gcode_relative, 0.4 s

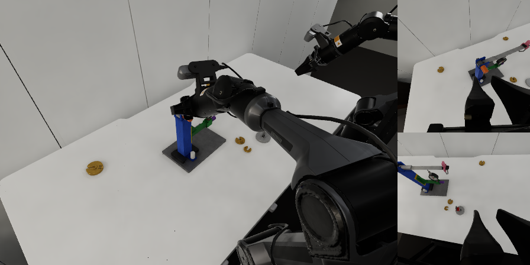R 228 -253 275, 61 14 -78, 11 -99 -9, 36. L 328 181 301, 75 -15 -64, -31 -94 -15, 33. Camera -30 517 686, 50 -52 -69, -72 -69 0

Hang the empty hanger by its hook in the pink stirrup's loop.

T1 G91 G1 X0.2 Y-0.4 Z1.0 A0.1 B-0.2 C0.2 S36.3
T2 G91 G1 X15.7 Y-39.3 Z-15.0 A0.7 B-2.1 C-6.6 S32.9
